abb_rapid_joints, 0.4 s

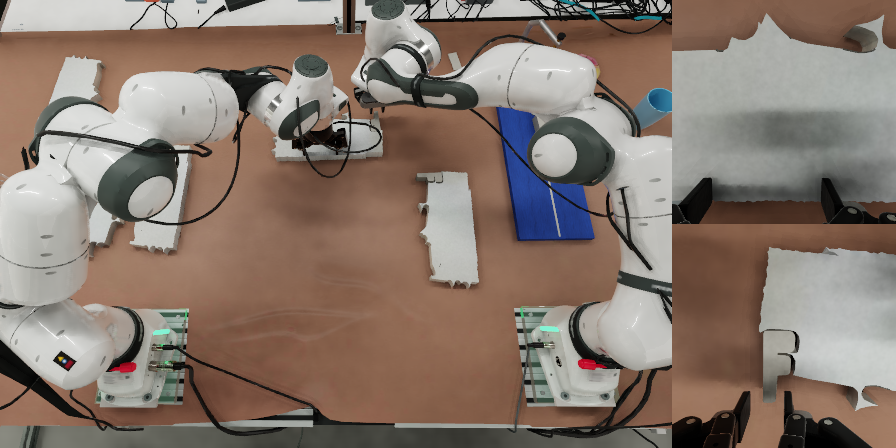R joints 19 63 27 -61 -29 118 -140, 635 -82 50, 0 0 -100, -10 100 0, 32. L joints -35 42 -6 -97 5 137 -46, 506 82 26, 0 0 -100, 1 -100 0, 88. Camera -64 18 1047, 33 2 -94, -1 -100 -2
T_ROB_R: MoveAbsJ [19.4,62.5,27.5,-60.6,-28.6,117.8,-139.6], vmax, fine, tool0;
T_ROB_R: g_MoveTo 32.0;
T_ROB_L: MoveAbsJ [-34.8,42.0,-6.2,-96.8,5.0,137.3,-45.7], vmax, fine, tool0;
T_ROB_L: g_MoveTo 88.2;

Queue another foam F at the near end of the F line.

T_ROB_R: MoveAbsJ [19.9,65.7,27.0,-59.6,-29.2,119.6,-140.5], vmax, fine, tool0;
T_ROB_R: g_MoveTo 31.3;
T_ROB_L: MoveAbsJ [-35.0,43.0,-6.1,-96.4,5.0,137.6,-46.1], vmax, fine, tool0;
